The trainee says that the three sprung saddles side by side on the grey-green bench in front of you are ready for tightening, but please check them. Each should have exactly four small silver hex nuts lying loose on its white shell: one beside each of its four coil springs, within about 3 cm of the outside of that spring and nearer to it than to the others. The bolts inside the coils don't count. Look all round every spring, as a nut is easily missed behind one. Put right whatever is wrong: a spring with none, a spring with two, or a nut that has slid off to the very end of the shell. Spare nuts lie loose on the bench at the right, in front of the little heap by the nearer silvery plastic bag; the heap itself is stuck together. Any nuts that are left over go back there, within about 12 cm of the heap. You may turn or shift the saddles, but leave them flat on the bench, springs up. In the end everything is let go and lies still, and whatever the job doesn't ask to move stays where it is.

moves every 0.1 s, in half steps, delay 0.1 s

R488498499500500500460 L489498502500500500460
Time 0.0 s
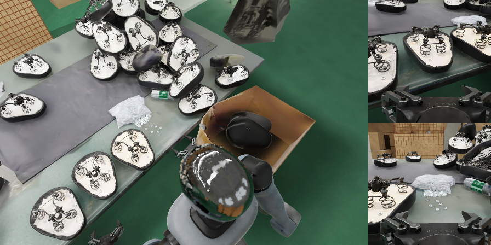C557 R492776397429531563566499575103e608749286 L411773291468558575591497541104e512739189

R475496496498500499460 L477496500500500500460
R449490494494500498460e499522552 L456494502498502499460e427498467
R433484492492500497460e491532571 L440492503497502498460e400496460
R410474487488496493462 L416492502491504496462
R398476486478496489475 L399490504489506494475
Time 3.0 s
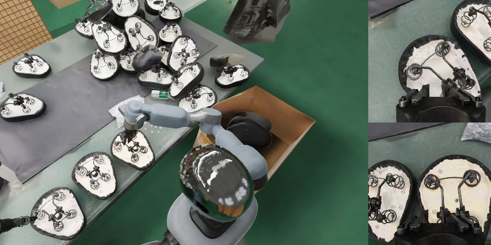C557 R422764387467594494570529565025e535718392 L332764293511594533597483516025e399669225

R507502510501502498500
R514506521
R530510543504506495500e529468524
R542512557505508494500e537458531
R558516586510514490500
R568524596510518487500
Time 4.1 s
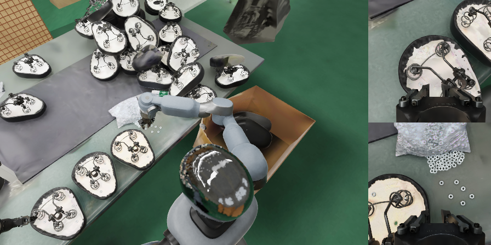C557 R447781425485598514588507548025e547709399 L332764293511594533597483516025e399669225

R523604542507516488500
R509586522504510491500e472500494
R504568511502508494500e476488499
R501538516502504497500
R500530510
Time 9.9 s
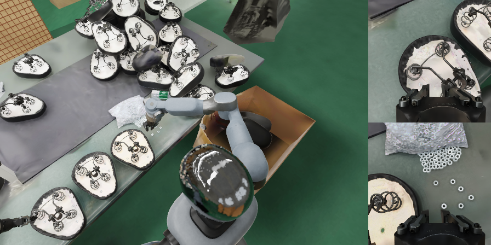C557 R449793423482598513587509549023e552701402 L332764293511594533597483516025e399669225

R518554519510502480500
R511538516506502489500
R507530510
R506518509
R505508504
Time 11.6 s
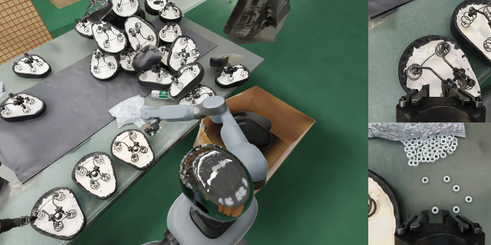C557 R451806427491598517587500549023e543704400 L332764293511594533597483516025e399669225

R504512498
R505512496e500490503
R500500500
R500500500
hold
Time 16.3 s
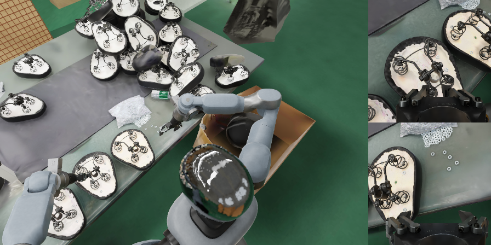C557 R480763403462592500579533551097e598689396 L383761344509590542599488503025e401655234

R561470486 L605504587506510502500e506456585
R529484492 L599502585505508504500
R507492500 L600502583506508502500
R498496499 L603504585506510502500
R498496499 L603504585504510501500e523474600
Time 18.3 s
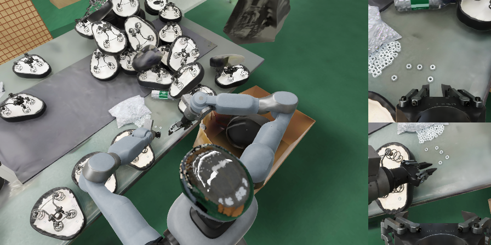C557 R491758401461592500579533552102e610685389 L460798427513582556597499478025e423683314

L501532518
L499514512
Re499490502 L499504504
Re499490502
hold
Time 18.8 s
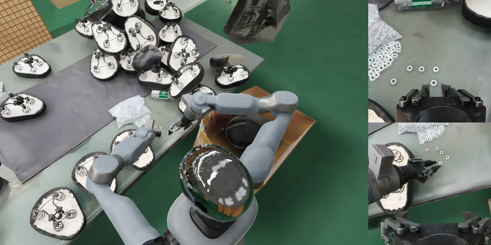C557 R491758401461592500579533552102e610685390 L459802430513581557598500478025e425691315

hold
hold
hold
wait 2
L500504503
L500506507
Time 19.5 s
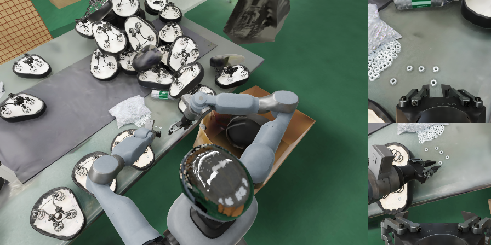C557 R491758401461592500579533552102e610684390 L459803430513581557598500478025e425691315

L500508507
L500508507e501518498
L498508509e501522498
L500506507
L497506508
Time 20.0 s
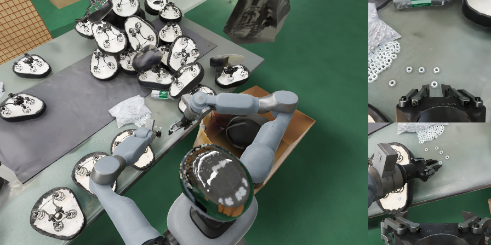C557 R491758401461592500579533552102e610684390 L459805432513581557598500478025e426695315

L504508508
L504508505
L500508500
L500510497
L500508497
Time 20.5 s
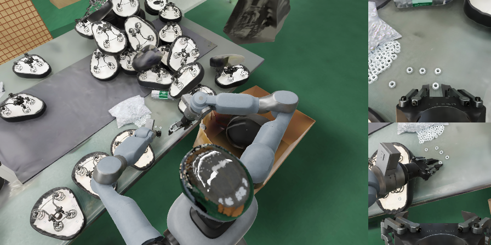C557 R491758401461592500579533552102e610684390 L459806433513581557598500478025e427696316

L500500500
hold
hold
hold
L500500500500500500483
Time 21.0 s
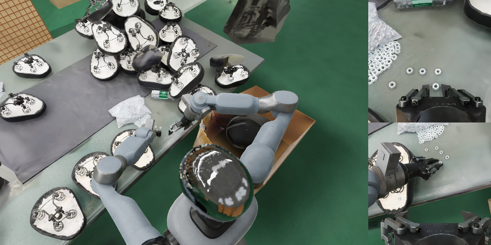C557 R491758401461592500579533552102e610684390 L459806433513581557598500478025e427696316

L500500500500500500483
L500500500500500500489
hold
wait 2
L498488493501500498504
L496478485
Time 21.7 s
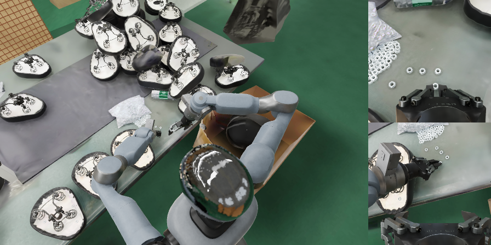C557 R491758401461592500579533552102e610684390 L460806433513581557597500477011e425695315

L490456473501492498500
L495438464501484496500
L499412449502480494500
L499394439502476491500
L497384438503472490500e442460431
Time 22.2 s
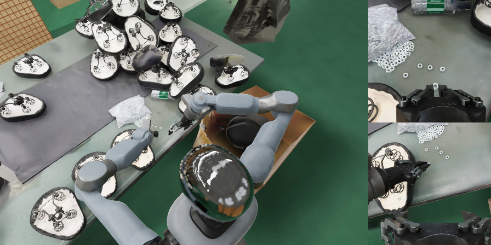C557 R491758401461592500579533552102e610684390 L454788422505580559600497495011e415686304

L496384439503470492500e451466433
L485396431503470490500
L470404427503468490500
L444436415502464491500
L437458410504466491500
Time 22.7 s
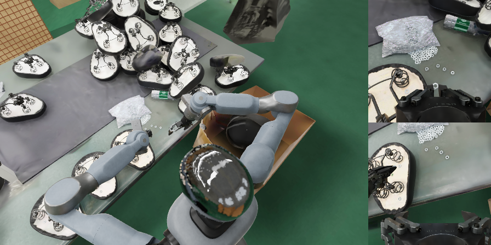C557 R491758401461592500579533552102e610684390 L444763404491579561596490527011e403678285

L425482403502464491500
L424490405502462491500
L423496407503462490500
L421500405503462490500
L418502406503460490500
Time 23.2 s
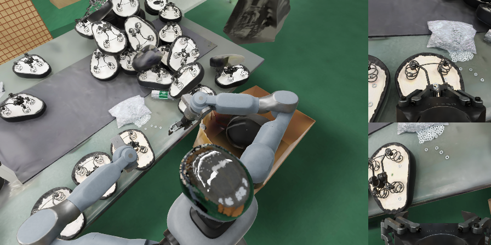C557 R491758401461592500579533552102e610684390 L423761382477578558581483556011e396678263

L419504404501460488500
L418504406500460490500
L417502407502458491500
L417502407503460490500
L415502406503460490500
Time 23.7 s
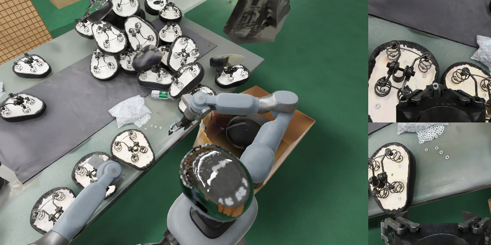C557 R491758401461592500579533552102e610684390 L400761358464580548553475581011e395679240

L413500407502460491500
L416500409502460491500
L412500411503460490500
L410502410503462490500
L407514415503462492500
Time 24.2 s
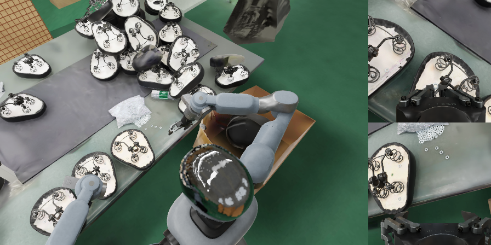C557 R491758401461592500579533552102e610684390 L377762334456583535519471594011e399681221

L409528419502464494500
L422562441500468493500
L430590460502468491500
L446596482500472493500
L453590492499476494500
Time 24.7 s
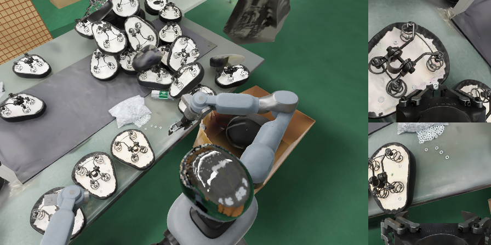C557 R491758401461592500579533552102e610684390 L355778319452585522486468594011e401684217

L468570503499482494500
L471552498500486497500
L479534502501492498500
L486528499500494497500
L490520500
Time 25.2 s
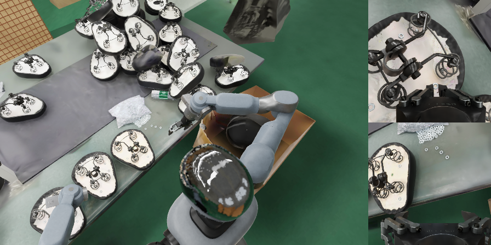C557 R491758401461592500579533552102e610684390 L349790320452586517476468592011e398687225

L493516502
L497510500
L501504498
hold
hold
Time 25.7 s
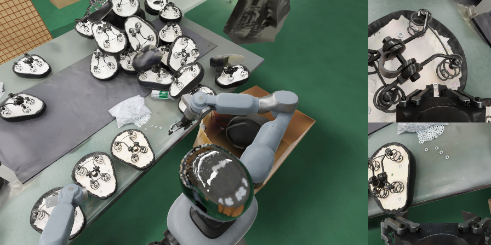C557 R491758401461592500579533552102e610684390 L348792320452586517476469592011e397688227

L503500500500500500514
L503500500500500500514
L507490498500500500510
L512480494
L522456491500502500500
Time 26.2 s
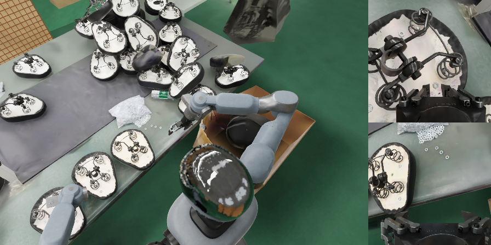C557 R491758401461592500579533552102e610684390 L349791320452586517476469592024e398687225

L528438489498504499500
L541414479494514498500
L551398466491522498500
L554416448490528497500
L558444436485534496500
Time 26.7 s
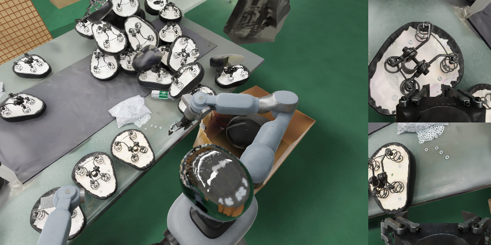C557 R491758401461592500579533552102e610684390 L359773312457589516486476596024e402683214

L551492426481536496500
L543526430479540494500
L528560443479538492500
L513576462480538493500
L498570476484528495500
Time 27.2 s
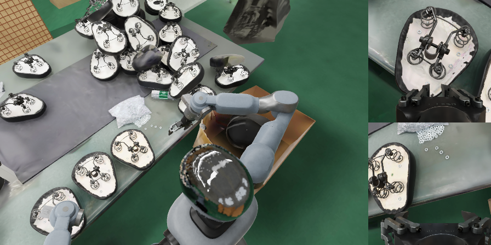C557 R491758401461592500579533552102e610684390 L370777296467594514520493598024e410683200

L490558490487520498500
L486540499493512500500
L490532497
L491516498
L496506499
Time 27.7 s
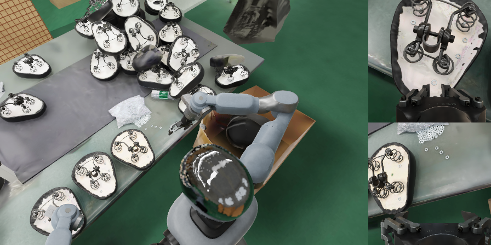C557 R491758401461592500579533552102e610684390 L369790294471595510532499595024e407683203

L496500499
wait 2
L496504499
L493508500
L494506501
L494506501
